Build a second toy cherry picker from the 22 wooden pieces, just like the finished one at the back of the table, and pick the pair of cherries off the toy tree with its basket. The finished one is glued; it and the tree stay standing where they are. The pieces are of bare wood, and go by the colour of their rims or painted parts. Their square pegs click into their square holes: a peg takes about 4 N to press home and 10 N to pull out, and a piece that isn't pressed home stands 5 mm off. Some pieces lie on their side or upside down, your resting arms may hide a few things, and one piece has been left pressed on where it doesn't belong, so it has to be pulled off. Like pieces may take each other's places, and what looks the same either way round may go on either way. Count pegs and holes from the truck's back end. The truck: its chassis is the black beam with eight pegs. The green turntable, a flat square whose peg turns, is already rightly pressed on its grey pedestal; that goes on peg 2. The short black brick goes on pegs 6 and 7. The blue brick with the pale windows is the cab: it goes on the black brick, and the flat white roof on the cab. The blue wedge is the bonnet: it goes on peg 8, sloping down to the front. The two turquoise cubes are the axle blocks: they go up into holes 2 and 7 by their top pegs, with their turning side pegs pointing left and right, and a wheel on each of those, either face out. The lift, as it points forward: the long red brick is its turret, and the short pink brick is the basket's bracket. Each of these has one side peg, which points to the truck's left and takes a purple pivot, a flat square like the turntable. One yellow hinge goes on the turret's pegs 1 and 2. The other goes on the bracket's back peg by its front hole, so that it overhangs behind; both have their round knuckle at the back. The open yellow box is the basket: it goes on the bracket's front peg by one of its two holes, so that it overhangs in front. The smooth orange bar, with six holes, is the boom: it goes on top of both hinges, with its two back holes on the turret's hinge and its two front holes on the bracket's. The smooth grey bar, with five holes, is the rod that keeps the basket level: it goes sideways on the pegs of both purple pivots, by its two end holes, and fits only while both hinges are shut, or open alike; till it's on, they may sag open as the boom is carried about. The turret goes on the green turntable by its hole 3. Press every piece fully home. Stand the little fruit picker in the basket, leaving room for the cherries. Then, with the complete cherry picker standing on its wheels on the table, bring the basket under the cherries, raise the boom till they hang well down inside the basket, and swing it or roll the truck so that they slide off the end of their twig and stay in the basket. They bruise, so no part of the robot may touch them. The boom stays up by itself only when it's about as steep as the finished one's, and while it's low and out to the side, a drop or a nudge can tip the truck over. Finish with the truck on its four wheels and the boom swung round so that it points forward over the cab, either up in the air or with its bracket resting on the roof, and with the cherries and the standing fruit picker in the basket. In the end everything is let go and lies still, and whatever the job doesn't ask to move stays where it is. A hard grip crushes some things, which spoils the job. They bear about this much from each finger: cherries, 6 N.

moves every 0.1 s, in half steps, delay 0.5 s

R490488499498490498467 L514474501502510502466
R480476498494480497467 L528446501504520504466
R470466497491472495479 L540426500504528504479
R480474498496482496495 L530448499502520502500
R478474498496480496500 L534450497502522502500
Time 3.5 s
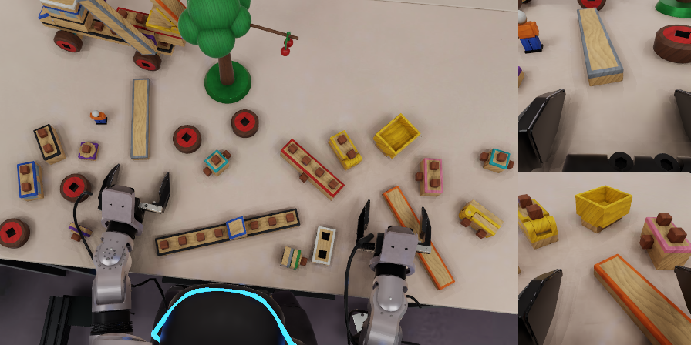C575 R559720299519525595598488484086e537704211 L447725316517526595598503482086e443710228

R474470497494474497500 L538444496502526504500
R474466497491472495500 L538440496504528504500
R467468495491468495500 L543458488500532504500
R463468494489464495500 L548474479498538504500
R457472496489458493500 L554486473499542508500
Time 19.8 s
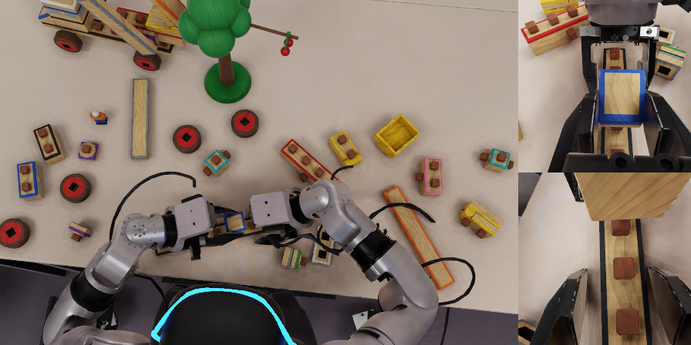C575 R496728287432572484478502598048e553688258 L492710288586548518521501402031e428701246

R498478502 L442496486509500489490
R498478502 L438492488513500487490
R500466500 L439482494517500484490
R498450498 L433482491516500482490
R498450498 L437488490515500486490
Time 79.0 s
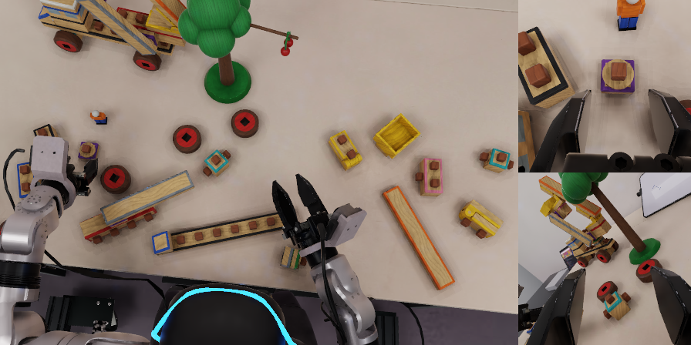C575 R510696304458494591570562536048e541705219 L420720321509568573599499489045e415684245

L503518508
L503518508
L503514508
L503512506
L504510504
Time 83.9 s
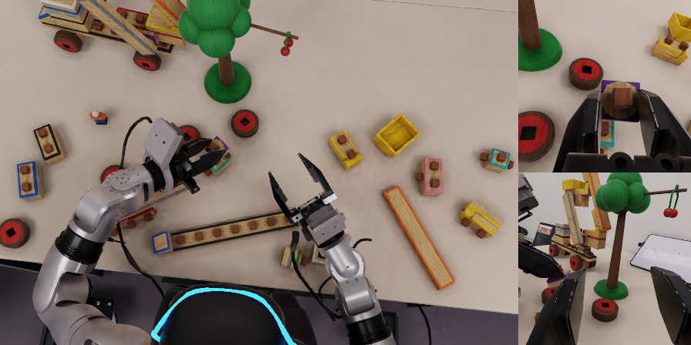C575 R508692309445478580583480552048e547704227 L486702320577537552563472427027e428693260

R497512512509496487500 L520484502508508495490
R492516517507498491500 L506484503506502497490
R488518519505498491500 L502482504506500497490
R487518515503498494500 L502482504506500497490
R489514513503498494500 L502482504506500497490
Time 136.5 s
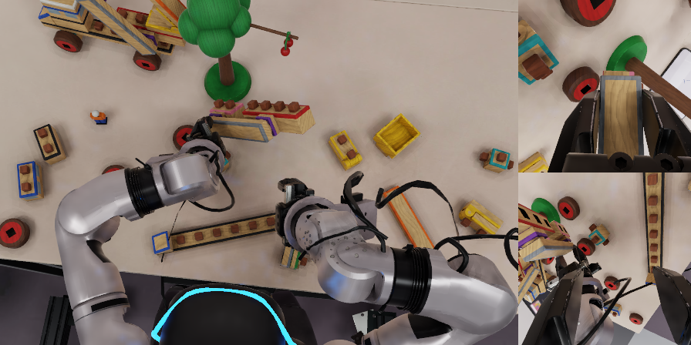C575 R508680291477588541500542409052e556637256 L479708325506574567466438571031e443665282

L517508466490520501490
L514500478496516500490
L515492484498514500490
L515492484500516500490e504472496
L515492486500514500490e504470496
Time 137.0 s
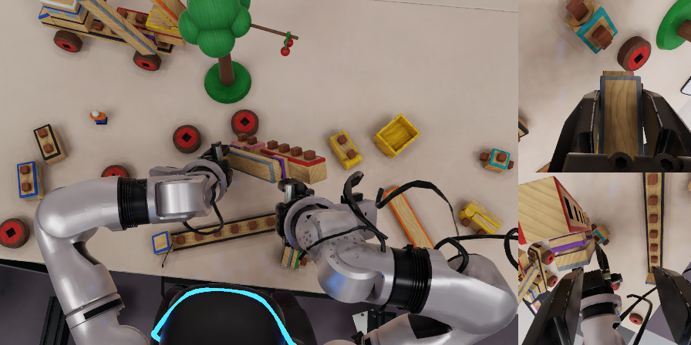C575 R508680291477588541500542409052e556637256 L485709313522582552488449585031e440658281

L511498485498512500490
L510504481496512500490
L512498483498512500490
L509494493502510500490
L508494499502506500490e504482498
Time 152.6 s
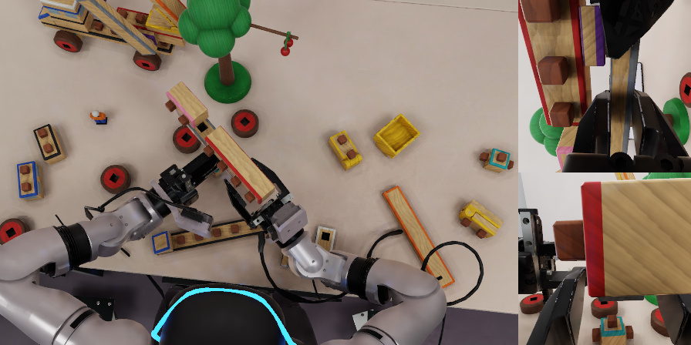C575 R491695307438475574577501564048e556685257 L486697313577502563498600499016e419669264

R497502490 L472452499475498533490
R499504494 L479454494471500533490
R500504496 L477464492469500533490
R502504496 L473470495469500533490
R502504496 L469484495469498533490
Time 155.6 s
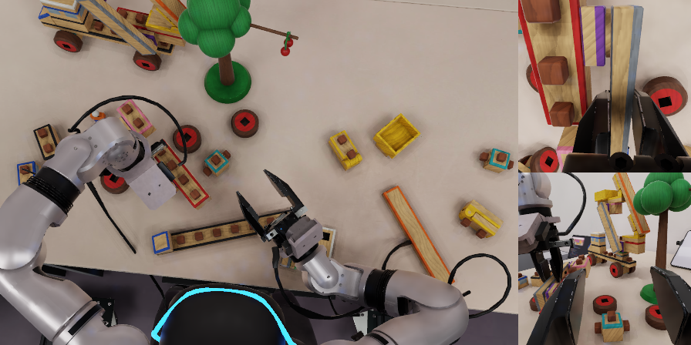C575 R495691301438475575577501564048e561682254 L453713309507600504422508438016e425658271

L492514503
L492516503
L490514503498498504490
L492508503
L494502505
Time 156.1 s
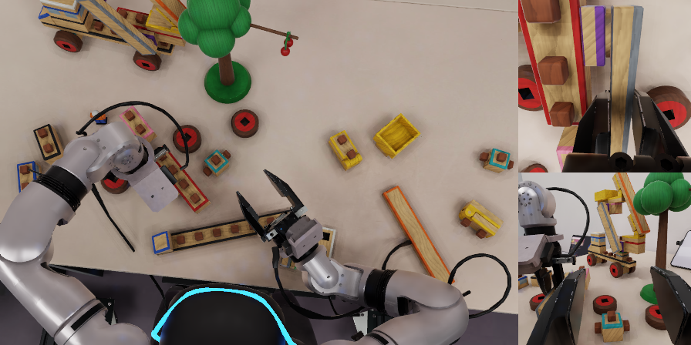C575 R495691301438475575577501564048e561682254 L452718309505600502422505438016e427661273

L494500503
L494500503
L494500503
L494498503
L496498500
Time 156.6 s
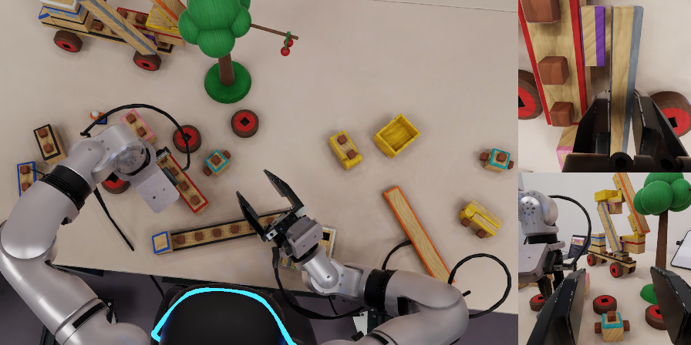C575 R495691301438475575577501564048e561682254 L451721310504600501422504437016e427662273

hold
hold
hold
hold
hold
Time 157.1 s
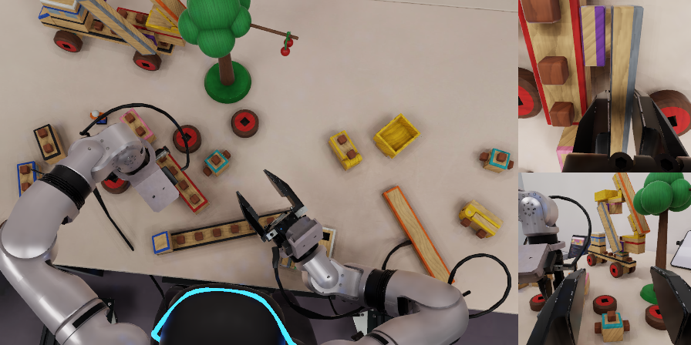C575 R495691301438475575577501564048e561682254 L451721310504600501422503437016e428662274

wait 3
L504506498494500503490
L510514495488498505490
L508516495490498503490
L504514496494498501490
L498512496
L500514496
L502514498
L502512498
L502508498
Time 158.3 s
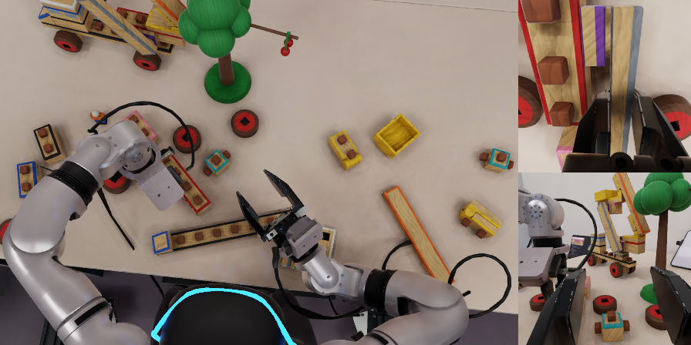C575 R495691301438475575577501564048e561682254 L452723309501600497422499437016e429663275

L500508498
L500508496498500498514
L500508496498500498510
L502506496498500500508
L500504498
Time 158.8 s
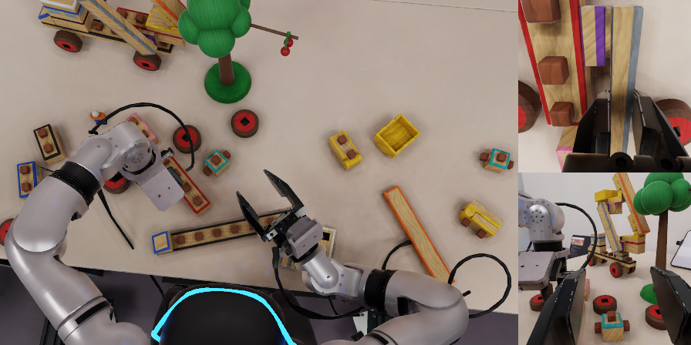C575 R495691301438475575577501564048e561682254 L452724309501600497423498437016e430664275

hold
hold
R487494527502510500500 L500494498
R471486553504520500500 L500486500
R463482574504528500500 L500480500
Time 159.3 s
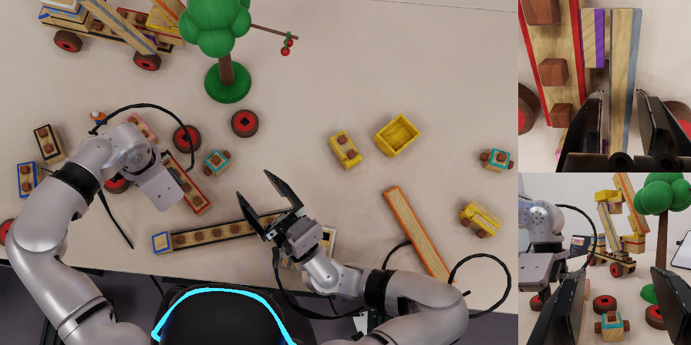C575 R495691301438475575577501564048e560682254 L452725309501600496423498436025e430664275

R480488560502522500500 L502482502
R484490562502524500500 L504472502
R481486570504526500500 L504460504
R470480581504530500500 L504450504
R486486564502524500500 L504464502
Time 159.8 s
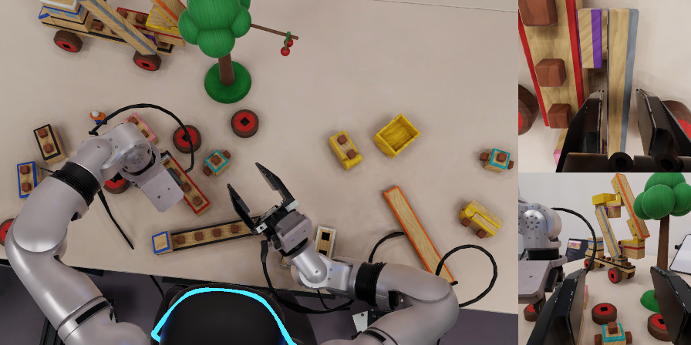C575 R490688306444472578581500559048e556684258 L451724309500600496423497437025e429663275

R503496568494524497500 L504480500
R514504579487526495500 L504492500
R513504585485526493500e466498520 L504494502e502484500
R528512582479526492500e481494514 L504494504e504484502
R544516578473522491500
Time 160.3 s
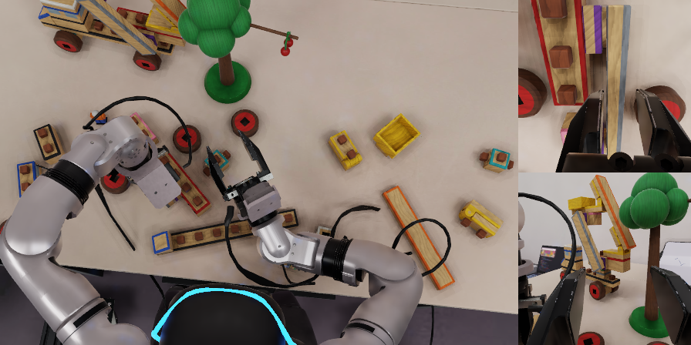C575 R484686319457471585589500545048e546687265 L451717309500600496423497437025e429660275

R543516564475518492500
R556512537475508492500
R568512513473502493500
R572510501471496495500
R559510490470492499500
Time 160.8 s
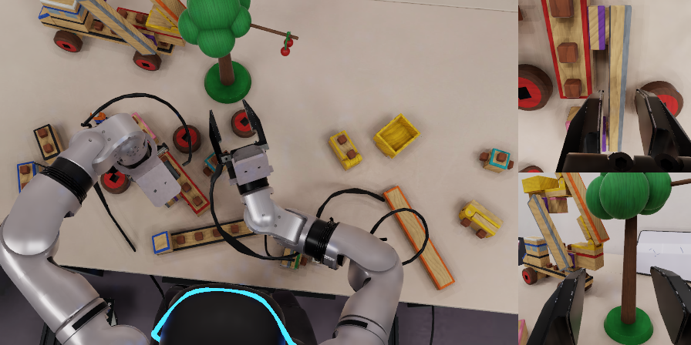C575 R488690335471485594596498529048e542686268 L451716309500600496423497437025e429658275

R565512487472492499500
R571514485470492497500
R541506490480494500500
R537512484484492500500e527488471
R540518476484490500500e529492465 Le502488500
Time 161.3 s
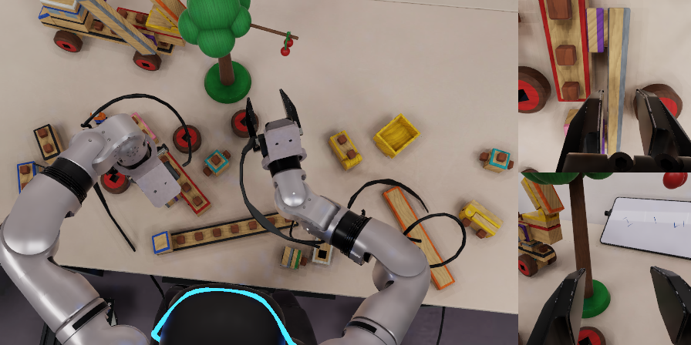C575 R504694338473506596596497527048e551680266 L451716309501600496423498437025e429659275

R563524472483492496500 Le504488500
R538508482490492499500 L498502496
R536514478490492499500 L496504496
R541522472488492499500
R557532464485492495500
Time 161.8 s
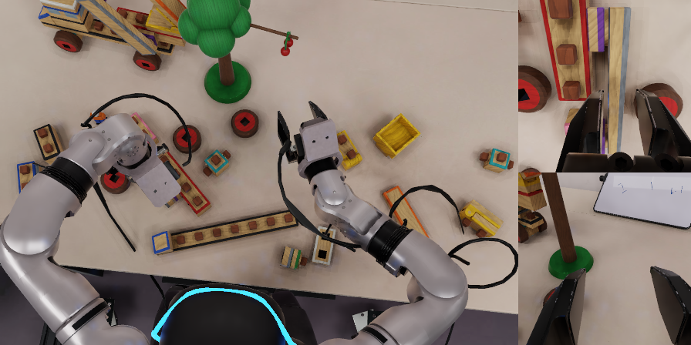C575 R517701333469525592595498532048e560674259 L452716309501600496423498437025e429658275

R536520474492492499500
R538522476492492497500
R546526473490492497500
R557532470489494495500
R546524475491494495500
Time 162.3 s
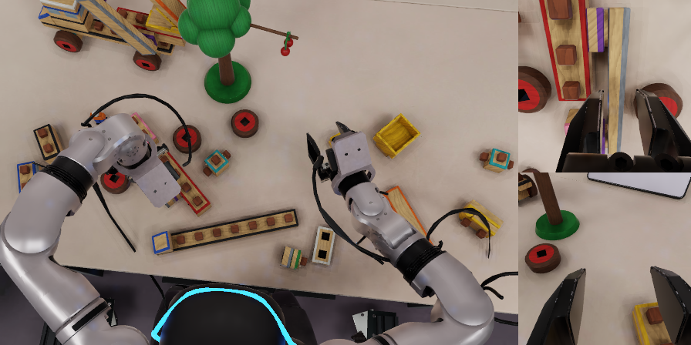C575 R527707326464536586592498539048e566671251 L451716309500600496423498437025e430657275

R535522488493496495500
R530522495495496494500
R526524499496498496500
R522520500496498496500
R520516502
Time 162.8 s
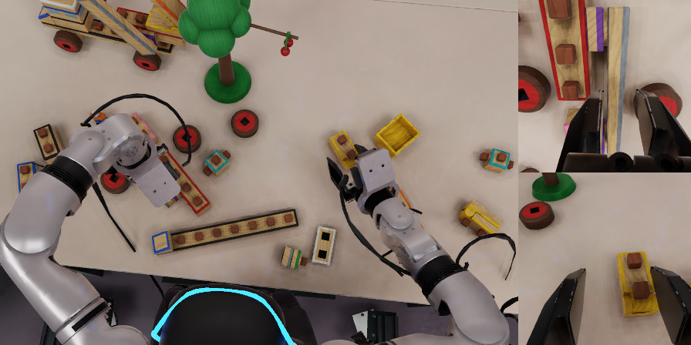C575 R536714319460545580589501545048e568668246 L451716309500600496423498437025e430657275

R520514502498500496500
R518512502498500498500
R516510502498498498500
R516510502498500498500
R516508502 Le504490502
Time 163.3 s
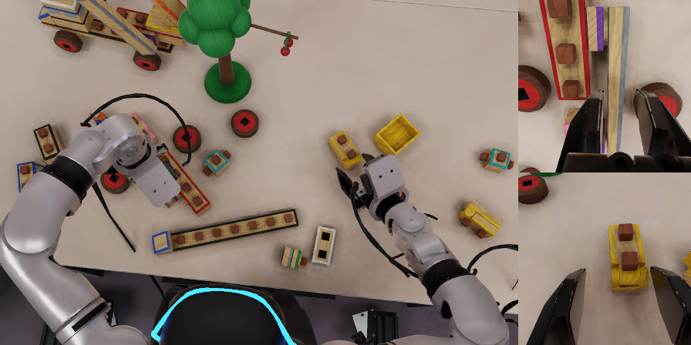C575 R539719317458549576588501548048e568669246 L451716309501600496423498437025e430657275

R512502503 Le504490502
R508498503
R509496505 L502504496
R509496505
R509496505
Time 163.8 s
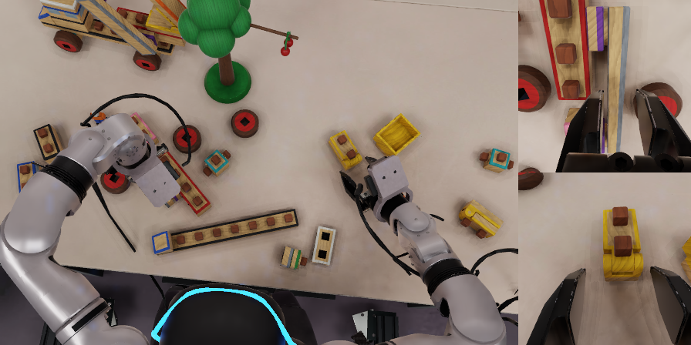C575 R541722316457551575587501549048e568670246 L451716309501600496423498437025e430657275

R506496503
R504496504
R502496504
R502496504
hold
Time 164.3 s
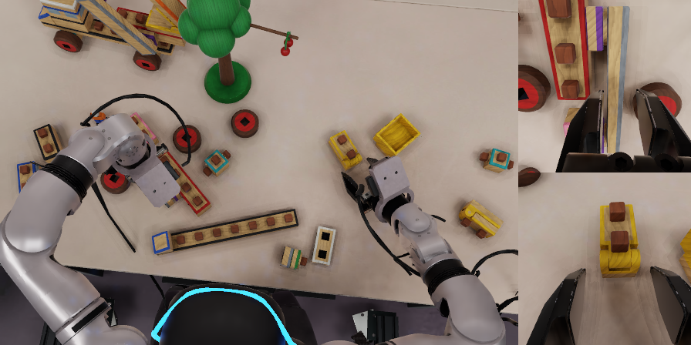C575 R542723316458551575587501549048e568670246 L451716309500600496423498437025e430656275

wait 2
R495504509
R491508515
R490512519498498498500
R492512517
R493514513
R495514509
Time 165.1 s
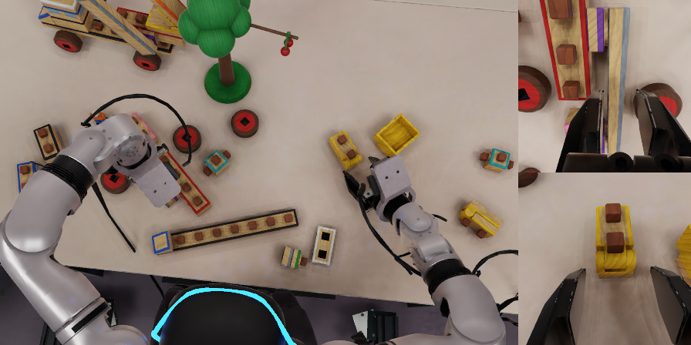C575 R542723317458551575587501548048e567671247 L451716309500600496423498437025e430656275

R493512509
R493512509
R493510507
R494508505
R494506505
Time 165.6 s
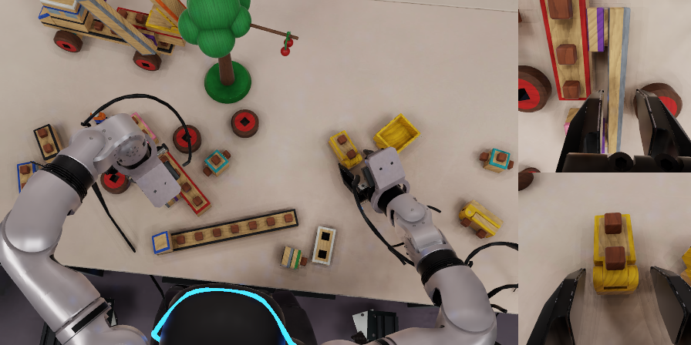C575 R540724321458551575587501549048e566673250 L451716309501600496423498437025e430656275

R494506503500498500460
R496504500500498500460
R496504498500500500464
R496504498500500500469
R498504498500500500469
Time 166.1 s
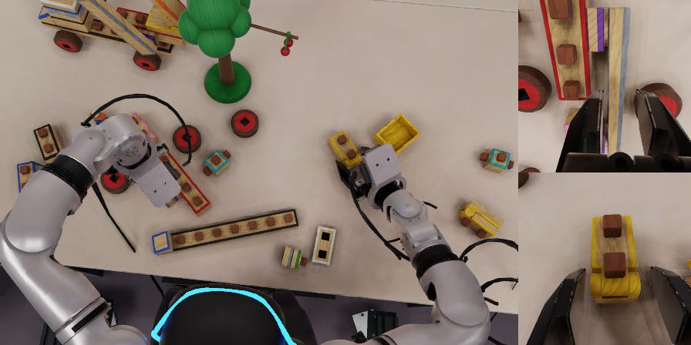C575 R540725323458551575587501549048e565674251 L451716309501600496423498437025e430656275

R498504498500498500469
R498504498
R500504498
R500504496
hold
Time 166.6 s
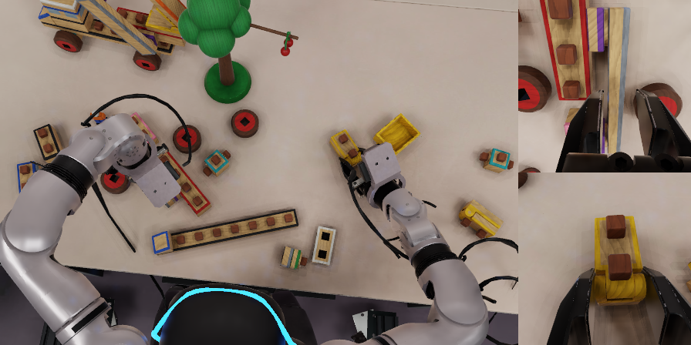C575 R539726323458551575587501549032e565675251 L451716309501600496423498437025e430656275

hold
hold
hold
hold
R475474490498498502490
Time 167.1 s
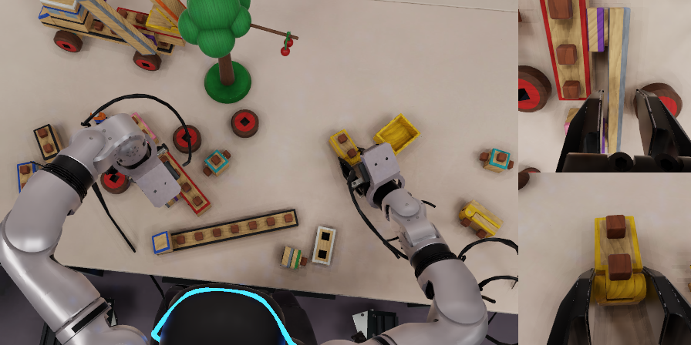C575 R539726323458551575587500549032e565674251 L451716309501600496423498437025e430656275

R450444481498496504490
R421440478499494510490
R408448483504494516490
R410464483506496516490
R414464485505496514490
R412466483505494514490
R414468481503494514490
R414466481505494514490
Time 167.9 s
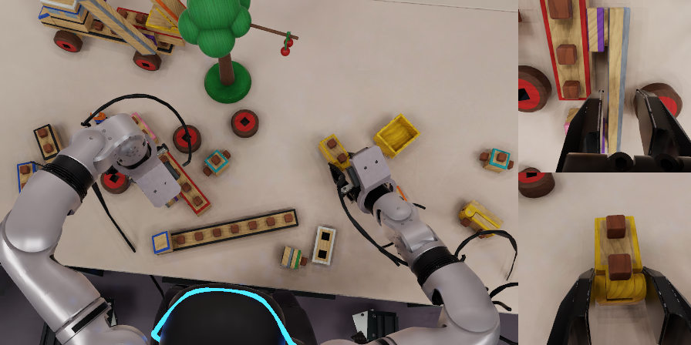C575 R530720318454552572585503552032e566671250 L451716309501600496423498437025e430656275

R414466481505496514490
R414466481505494514490
R416466480505494512490
R416468480503494512490e478534520
R417470476503494512490e474538521
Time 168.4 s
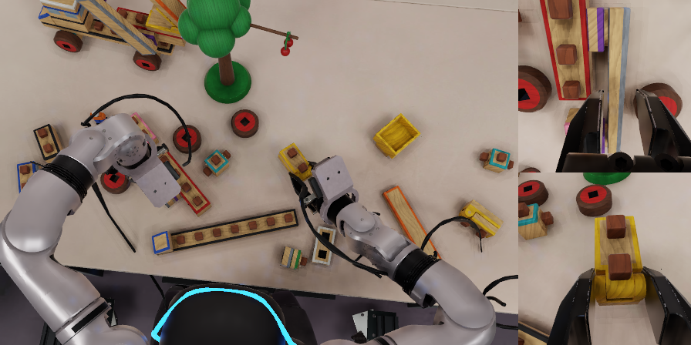C575 R512717313448548570583509555032e565673252 L451716309501600496423498437025e430656275

R419468478503496512490
R424468482505496512490
R428470481505494512490
R446476485505496508490
R456488486503496506490
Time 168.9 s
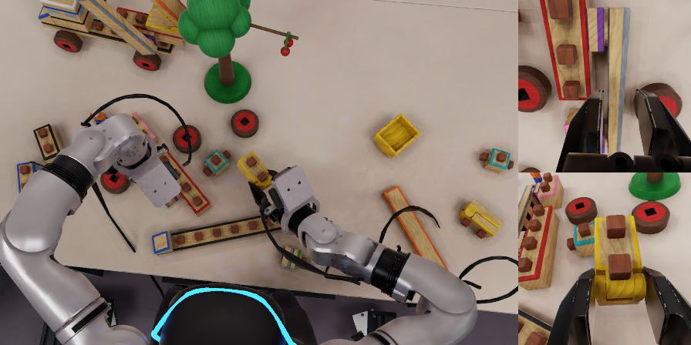C575 R494713307441544568579516559031e561678256 L451716309501600496423498437025e430656275

R461494490503496506490
R465498491505496506490
R474498497505500506490
R478496496505500506490
R479496496505500506490
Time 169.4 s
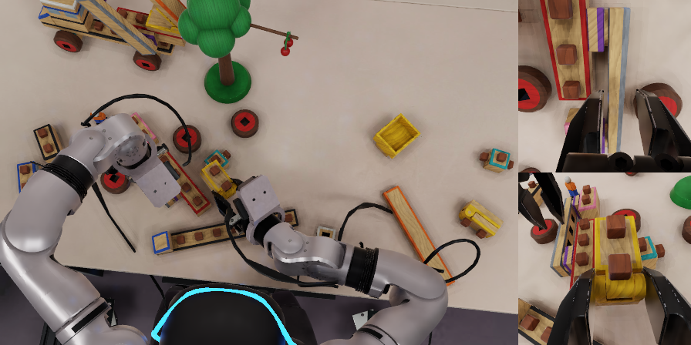C575 R481710303437540566577520561031e554685260 L451716309501600496423498437025e430656275

R481494496
R479494496
R479494496503498506490
R484494498
R490492499
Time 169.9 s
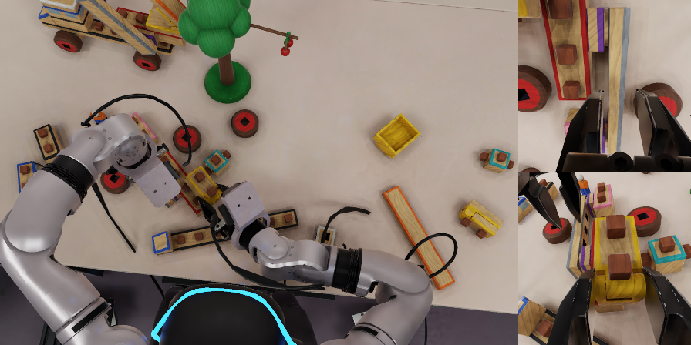C575 R476712301435539566576521562031e550688261 L451716309501600496423498437025e430656275

R492488499
R494488499
R494488499
R494488499
R494488499
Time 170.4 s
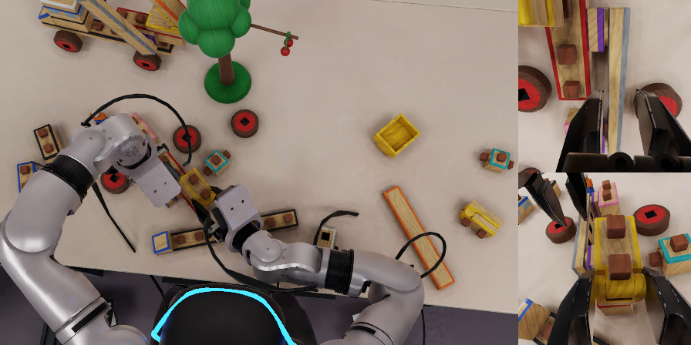C575 R474713301435538566575521562031e549690261 L451716309501600496423498437025e430656275

R494490499
R496494500
R498496502
R500496502
hold
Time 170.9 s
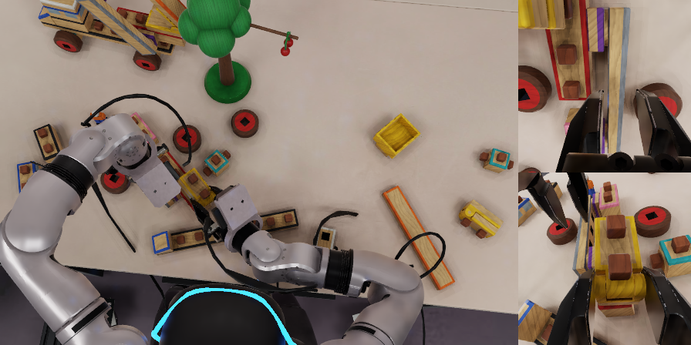C575 R473712301434537566575522563031e548690261 L451716309501600496423498437025e430656275

hold
hold
hold
hold
R502506502500502500490
R502512502498504500490
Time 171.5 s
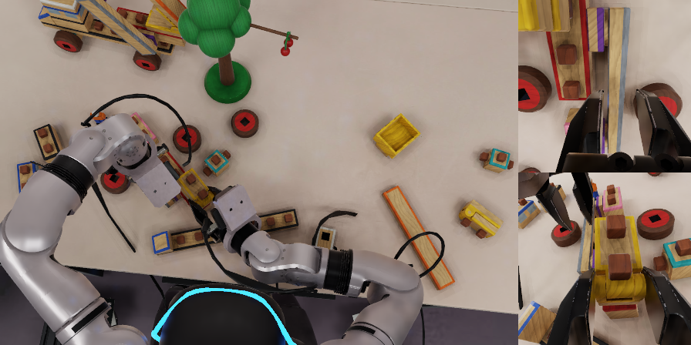C575 R473712301434536566574522563031e548690261 L451716309501600496423498437025e430656275

R502514502
R502520500
R504522498
R502520496
R502514496
R500512496
R500510496
R500510496
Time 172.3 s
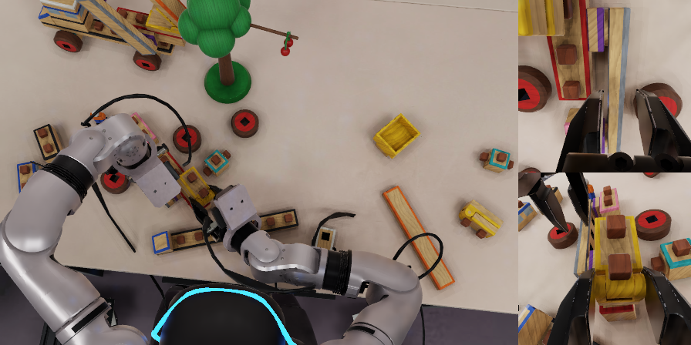C575 R473713301435536567576522562031e548690261 L451716309501600496423498437025e430656275

R500508496
R500508498
R496508500
R494506503
R494504505498500498490
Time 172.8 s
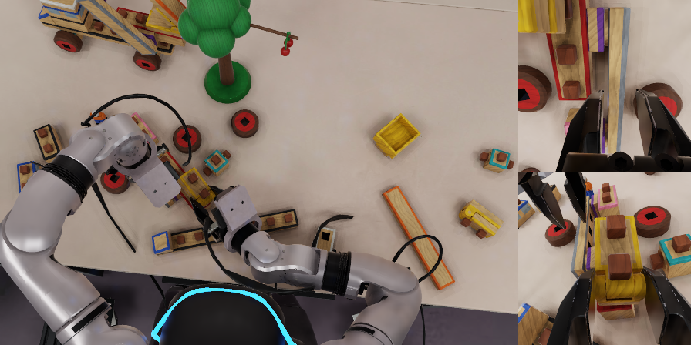C575 R473714301435536567576522562031e548691261 L451716309501600496423498437025e430656275

R494502505495500494490
R492504503487496487490
R492506501478496482490
R493506495480496486490
R493504491485498491490
R495502492492500497490
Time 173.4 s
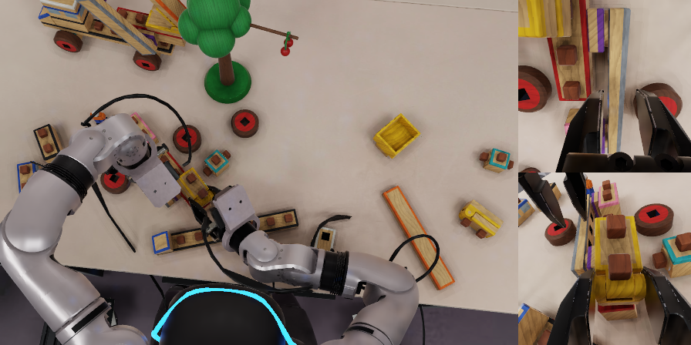C575 R472715302435536567575521562031e547691262 L451716309501600496423498437025e430656275

R496500496
R496500496505500491490
R495502494514500480490
R496506496521500472490
R496508496523500472490
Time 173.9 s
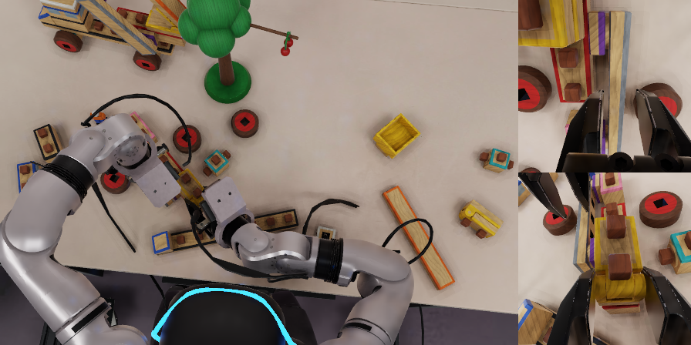C575 R471715301437548561576521562031e544688266 L451716309501600496423498437025e430656275

R500508500514500480490
R504506502507498489490
R504506500
R502504500
R502504500
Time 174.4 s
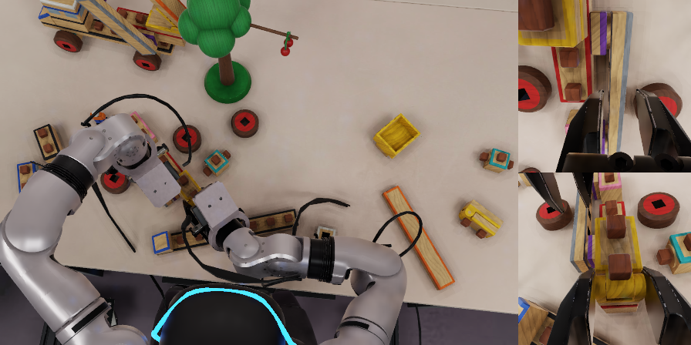C575 R470716301444550566578506562031e542688267 L451716309501600496423498437025e430656275

R502504500
R502504500
R502504500
R502504500
R502504500
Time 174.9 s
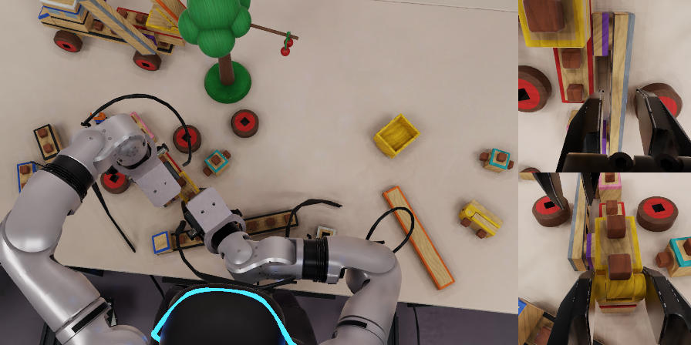C575 R469716301445550567578502563031e540688268 L451716309501600496423498437025e430656275

R502504500
R502504500
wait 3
R502506500
R504510498498502498490
R504512498498502496490
R506516495496502496490
R504518496496502496490
R505520493495500494490
R507522493493500495490
R507522491493500495490
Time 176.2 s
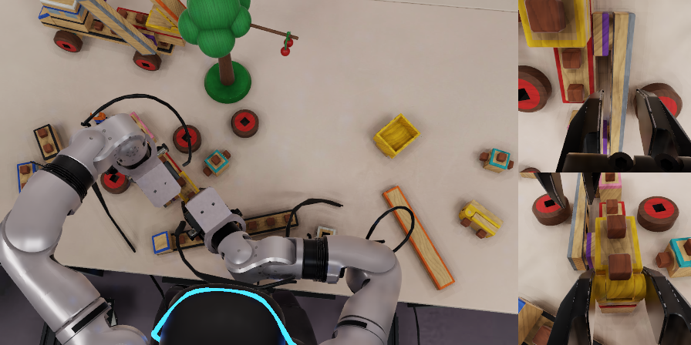C575 R469717301445550567577501563031e540688268 L451716309501600496423498437025e430656275

R509524493493502493490
R509524493493502493490
R509528491493502493490
R509530491491502493490
R511530491493502493490
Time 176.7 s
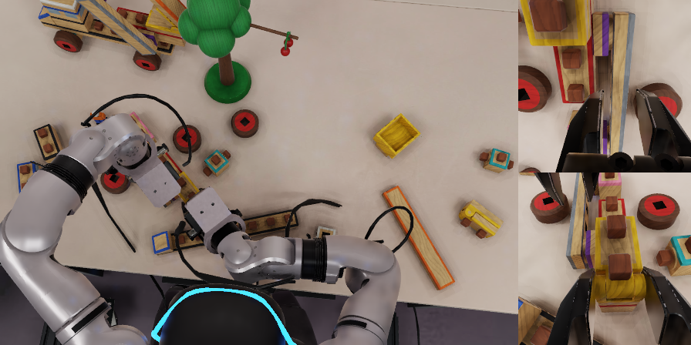C575 R469718301445551567578501563031e540688268 L451716309501600496423498437025e430656275

R511530491493502493490
R511530491493502493490
R500500500500500500490
hold
hold
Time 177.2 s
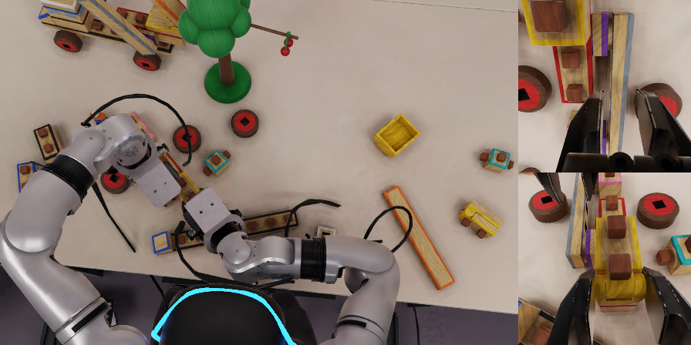C575 R469718301446551567578500563031e540688268 L451716309501600496423498437025e430656275

hold
R500500498
R498494498
R500496500
R498496498
R500496498498502502518
R500496498498502502518
R498496500500500502516
R494492501
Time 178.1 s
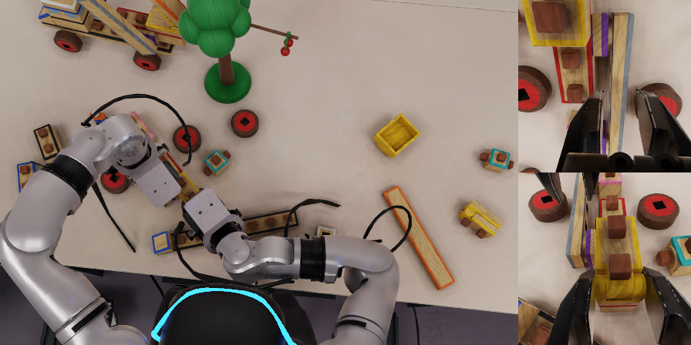C575 R469718301446551567578499563031e539688268 L451716309501600496423498437025e430656275

R494492501
R496492500
R496494500
R500484498
R502476498
